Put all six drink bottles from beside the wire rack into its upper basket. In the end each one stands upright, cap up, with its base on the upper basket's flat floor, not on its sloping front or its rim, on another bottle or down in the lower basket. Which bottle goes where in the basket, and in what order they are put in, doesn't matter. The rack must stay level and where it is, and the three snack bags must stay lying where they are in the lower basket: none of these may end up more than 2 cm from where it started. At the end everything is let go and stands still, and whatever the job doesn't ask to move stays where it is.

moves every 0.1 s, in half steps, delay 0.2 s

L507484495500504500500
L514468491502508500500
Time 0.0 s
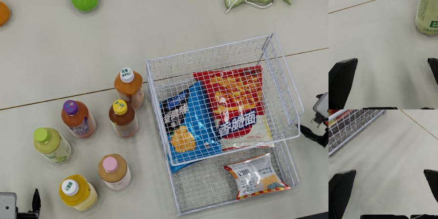C571 R583722327452567558562480575082e587684259 L416723281491553584599517500082e450694208

L530432482511516496485
L541404480520522494485
L552388476527526489481
L554384476533526488488
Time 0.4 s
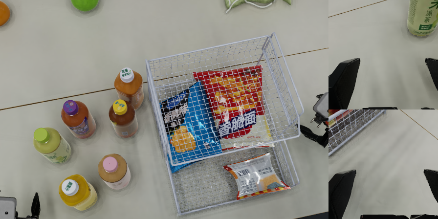C571 R583722327452567558562480575082e587684259 L420716277499550587599514493069e450692204

L561394474534524485487
L563404472534524483492
L571418474532524482500
L576428477531522480500
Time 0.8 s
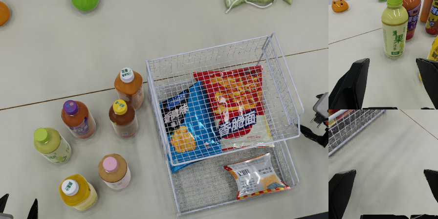C571 R583722327452567558562480575082e587684259 L430698273516532593598508481051e453690197

L567452483522518484500
L551466490512514490500
L536480493507510495500
L528488494505508495500
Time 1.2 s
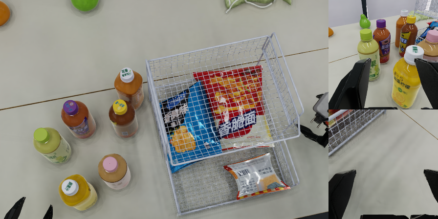C571 R583722327452567558562480575082e587684259 L441688270528516594596502471051e457691194

L522492494503506495500
L520494494501506496500
L518494493501504496500
L518494493503504496500
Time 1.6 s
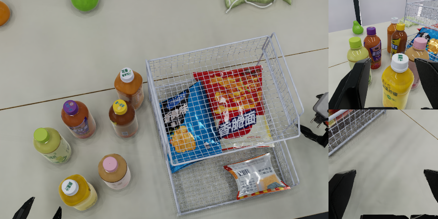C571 R583722327452567558562480575082e587684259 L445686270533513594594501467051e458691193

L517494495503504496500
L511496496
L505498497
hold
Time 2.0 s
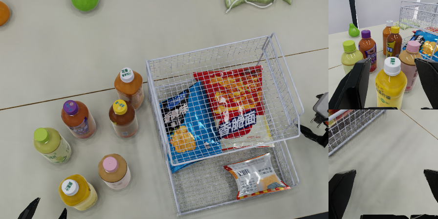C571 R583722327452567558562480575082e587684259 L448684269535511593594501465051e459691192

L501502496
L500504498
L500504498
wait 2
L509526516
L515548534
L515556538
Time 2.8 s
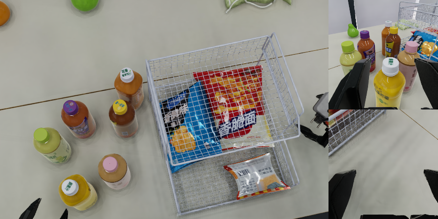C571 R583722327452567558562480575082e587684259 L449685269536511593593499464051e459692193

L517554548
L518546553
L519538549
L512526531498500502491
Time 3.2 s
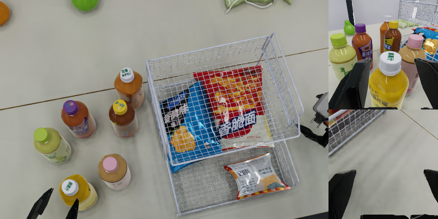C571 R583722327452567558562480575082e587684259 L452694277536510593593499464051e460696197

L507516518498500502491
L502506509500500502460
L501502506500500502460
L501500504500500502471
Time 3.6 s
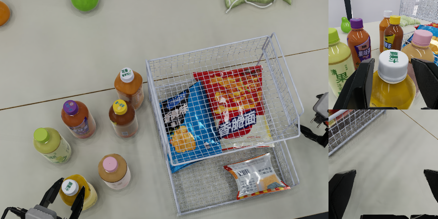C571 R583722327452567558562480575082e587684259 L453697281536511593593498464030e460698200

L501500504500502502472
L501500504500500502472
L501488504
L502478502
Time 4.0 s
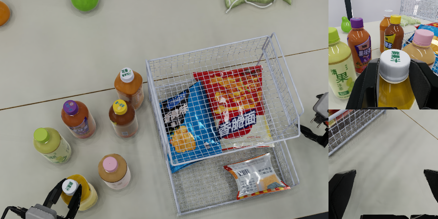C571 R583722327452567558562480575082e587684259 L453697281536511593593498464029e460698200

L498454508502502502490
L497432514
L500438512508504502490
L501462504506502499490
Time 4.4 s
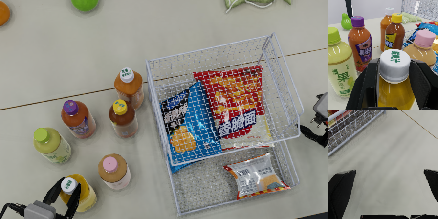C571 R583722327452567558562480575082e587684259 L452693282536515592593498464029e458697201

L500482500
L502482500506502501490
L502484500508502502490
L502484500508502502490
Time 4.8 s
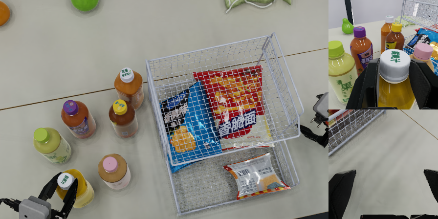C571 R583722327452567558562480575082e587684259 L452691283536515592593497464029e455696202

L502486502506502501490
L502490500
L502494500
hold
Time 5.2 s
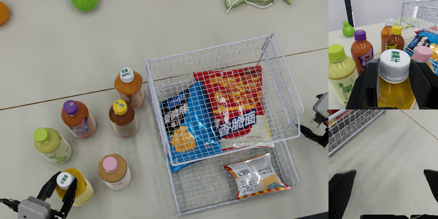C571 R583722327452567558562480575082e587684259 L452689283537513592593499463029e455696202

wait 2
L498472512
L495444524500504500490
L493414542500506500490
L491404553498508498490
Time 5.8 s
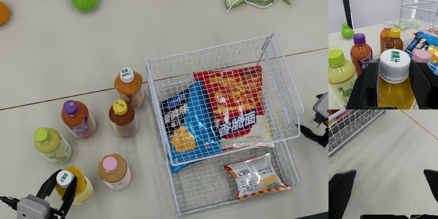C571 R583722327452567558562480575082e587684259 L453684285539512591592501461029e451693206

L498398561497506495490
L505404562495506493490
L527412557491508492490
L538420555491508492490
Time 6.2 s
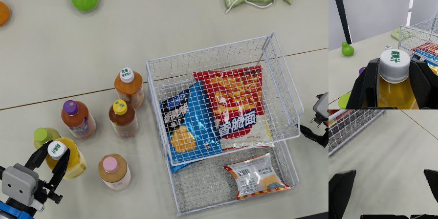C571 R583722327452567558562480575082e587684259 L455663295545511589589504454029e442683219

L557426549491508494490
L568432545491508494490
L581446541489508496490
L586446538491506496490
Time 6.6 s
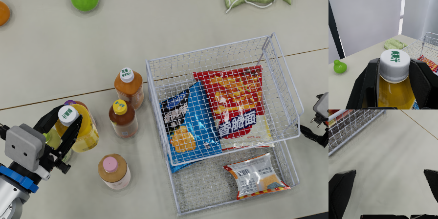C571 R583722327452567558562480575082e587684259 L466645303552510585585504447029e439670234

L579472535486504497490
L571480531488504498490
L563484529492502498490
L540488523
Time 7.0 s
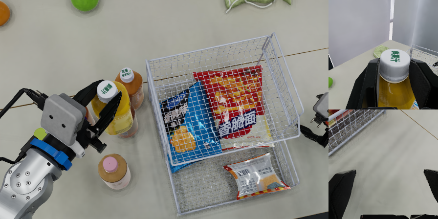C571 R583722327452567558562480575082e587684259 L482637308557512581582502442029e442661246

L543488521498500500490
L552488523
L575482524498504498490
L547486518
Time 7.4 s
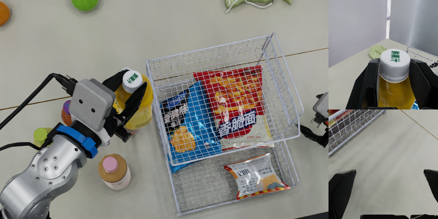C571 R583722327452567558562480575082e587684259 L492635311559514580580502440029e447658254

L542492523
L554496523500498498490
L577494522e558502547
L550492516502500498490e546502534
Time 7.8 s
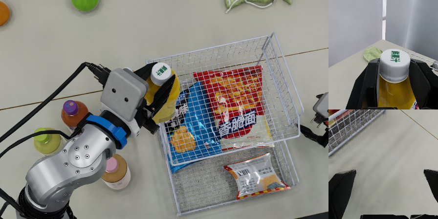C571 R583722327452567558562480575082e587684259 L503635313561515578578500438029e453657260

L543496519
L542500523506492501490
L569504522
L550498516504496499490
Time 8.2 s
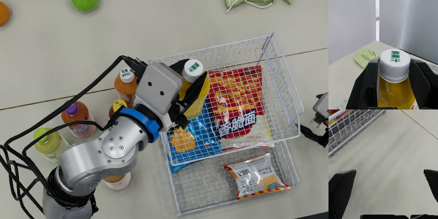C571 R583722327452567558562480575082e587684259 L514637315563515576577499436029e461659265

L545500518506494499490
L551508519504492501490
L570514518504494501490
L546508516504494501490
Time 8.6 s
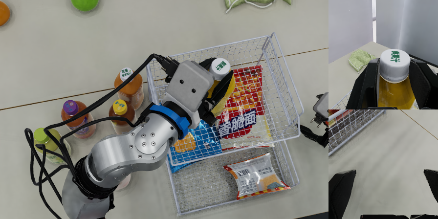C571 R583722327452567558562480575082e587684259 L525639317565514575576499435029e468660269

L544508515506492499490
L552514517506492501490
L573524513504494501490
L546514516504492501490
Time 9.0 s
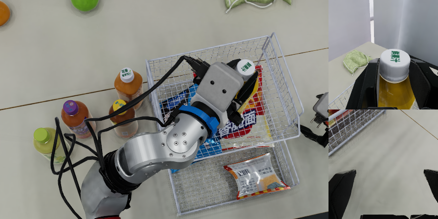C571 R583722327452567558562480575082e587684259 L536643317564514575576499435029e475662271

L538516516506492499490
L538524516506492501490
L547530510506494501490
L541522510506494501490
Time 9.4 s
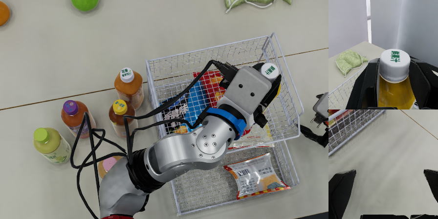C571 R583722327452567558562480575082e587684259 L545649319564515576577498436029e482665271

L522510511508492502490
L514510509506494501490
L511512506506494501490
L511512506506496501490
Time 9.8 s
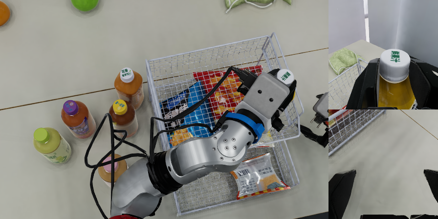C571 R583722327452567558562480575082e587684259 L551654319563515576577499436029e486668271

L509508504508496502490
L507504506508496502490
L510504502506498501490
L510502502506498501490
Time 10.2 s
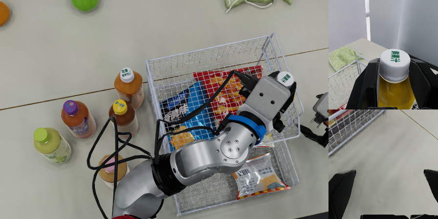C571 R583722327452567558562480575082e587684259 L552658320562515577578499438029e487670271

L510504502506498501490
L505500503506498501519
L505496503506498501519
L504498501505498503515
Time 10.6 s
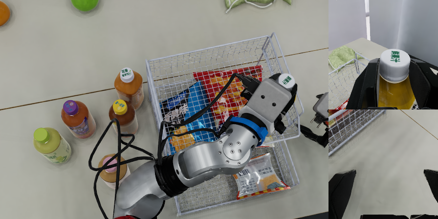C571 R583722327452567558562480575082e587684259 L553659320562514577578498438031e487671270

L504502503503498505500
L504502503503498505500
L502502502503498505500
L502502500503498505500
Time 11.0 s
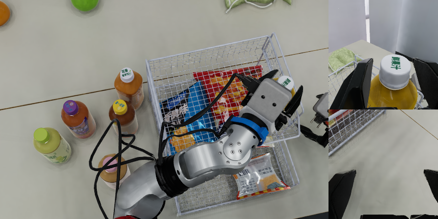C571 R583722327452567558562480575082e587684259 L553658320562512577578498438046e487671270

hold
hold
hold
hold
